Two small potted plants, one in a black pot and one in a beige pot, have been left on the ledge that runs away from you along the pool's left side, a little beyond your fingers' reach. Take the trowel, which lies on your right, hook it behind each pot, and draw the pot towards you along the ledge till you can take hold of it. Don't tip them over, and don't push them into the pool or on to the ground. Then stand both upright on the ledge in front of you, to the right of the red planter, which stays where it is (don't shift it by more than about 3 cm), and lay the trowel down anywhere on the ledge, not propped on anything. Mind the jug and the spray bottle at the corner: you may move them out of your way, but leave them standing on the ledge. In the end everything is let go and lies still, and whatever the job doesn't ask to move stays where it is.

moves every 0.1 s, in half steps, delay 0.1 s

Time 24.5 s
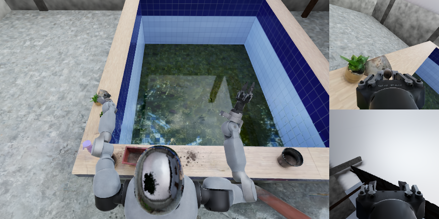C556 R622685426536435566514433427058e602760289 L362793492458543580565452559022e405743342

L501486474486476493490
L502484466488484491490
L504482458492492490490
L497490438494496494490
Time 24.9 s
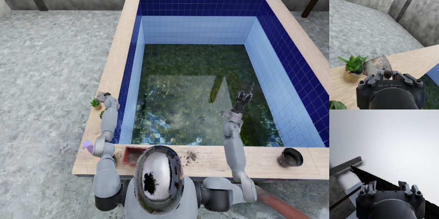C556 R622685426536435566514433427058e602760289 L362791486451553569553455572022e406744341

L501490432500500494490
L503486432502500494490
L502486460
L505488480
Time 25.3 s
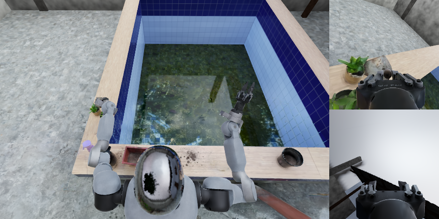C556 R622685426536435566514433427058e602760289 L361790472452556567550455574022e399752330

L505496480
L518490503500502502490
L536476532502504504490
L531480529
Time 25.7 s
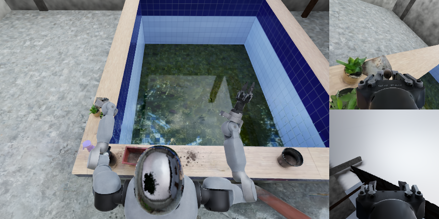C556 R622685426536435566514433427058e602760289 L364788472452555568551454573022e398753327

L508480504507510512490
L496472490509516524490
L497466488511518527490
L506458490515520527490
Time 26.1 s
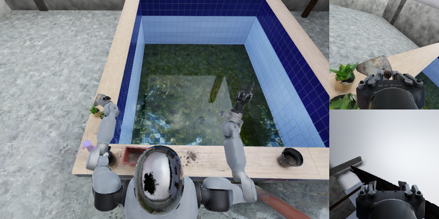C556 R622685426536435566514433427058e602760289 L366782474452545575562457565022e396753325

L503460488515522527490
L501462486513522527490
L499460486513520527490
L501460488513520527490
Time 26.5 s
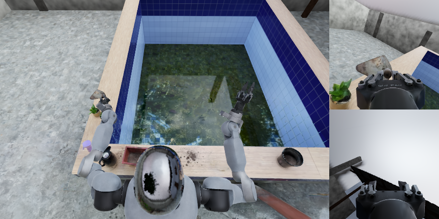C556 R622685426536435566514433427058e602760289 L367773472458527587579465550022e387753315

L501464486513520527490
L499466484511520527490
L498484468499516528490
L498498452491512530490
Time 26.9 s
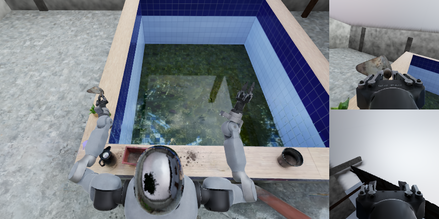C556 R622685426536435566514433427058e602760289 L367766469467512594591479535022e379750306

L499510442483512531490
L501516436479510529490
L499510434479508529490
L503514434479508529490
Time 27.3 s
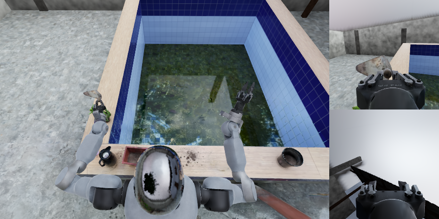C556 R622685426536435566514433427058e602760289 L366768457471516594596504529022e368741296

L503514434479510529490
L503514434479510529490
L501512434479508531490
L503516434479508531490
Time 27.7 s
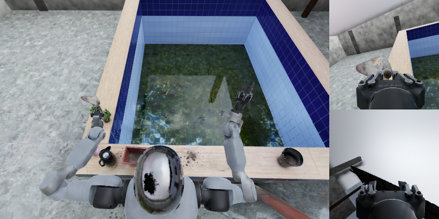C556 R622685426536435566514433427058e602760289 L365771443473524593594528520022e359728288

L503516434479510529490
L499516434477510529490
L499514434477508531490
L501516434479508531490
